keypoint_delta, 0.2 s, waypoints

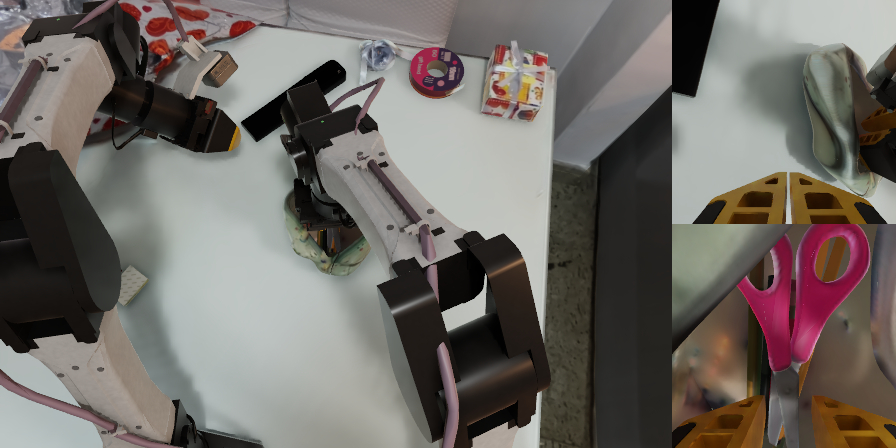R -3 661 260, 0 100 5, 100 0 9, 23. L -145 583 351, 66 75 9, 67 -53 -53, 0. Camera 701, 0 93 36, 100 0 0

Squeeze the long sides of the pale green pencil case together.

R498479477514493551505492535 L500500500500501500500501500
